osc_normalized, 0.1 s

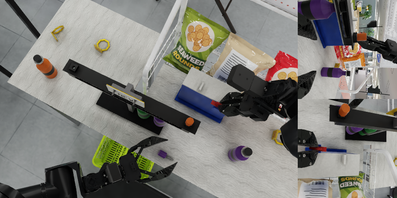R 480 -73 194, -2 41 -91, 100 4 0, 8. L 304 -6 109, 75 -65 -12, -65 -76 0, 73. Camera 208 27 975, 23 12 -96, 46 -89 0

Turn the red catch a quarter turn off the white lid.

[0.002, 0.002, 0.010, 0.004, -0.002, 0.001, 0.56, 0.000, 0.000, 0.000, 0.000, 0.000, 0.000, -0.57]
